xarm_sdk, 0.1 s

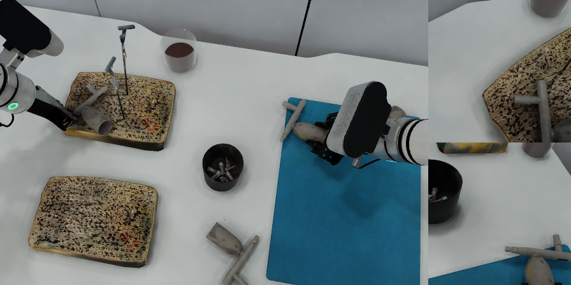R 505 -89 39, 35 49 -80, 93 -29 23, 29. L 459 324 42, 30 -19 -93, -54 -84 0, 8. Camera 114 10 775, 42 8 -90, 19 -98 0
right.set_servo_cartesian([504.6, -88.7, 38.8, 163.7, -33.7, 82.2])
right.set_gripper_position(394)
left.set_servo_cartesian([459.0, 323.9, 42.4, -179.9, -21.0, -32.5])
left.set_gripper_position(115)

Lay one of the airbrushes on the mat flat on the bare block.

right.set_servo_cartesian([492.0, -58.3, 74.3, 163.2, -34.0, 86.2])
right.set_gripper_position(0)
left.set_servo_cartesian([458.8, 323.9, 42.6, -179.9, -20.9, -32.5])
left.set_gripper_position(0)
